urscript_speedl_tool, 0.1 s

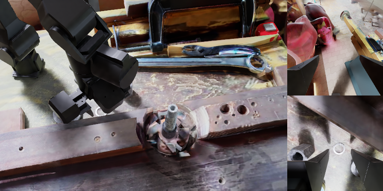R -95 585 339, 7 100 -7, -74 0 -67, 45. L 98 344 895, 76 65 -6, -8 0 -100, 86. Camera 614, 1 85 53, 100 -1 0

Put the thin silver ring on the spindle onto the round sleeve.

speedl(in_tool([0.006, -0.002, 0.003, 0.01, -0.01, 0.06]), a=5) # right
rq_move(138) # right
speedl(in_tool([0.000, 0.000, 0.000, 0.00, 0.00, 0.00]), a=5) # left
rq_move(0) # left
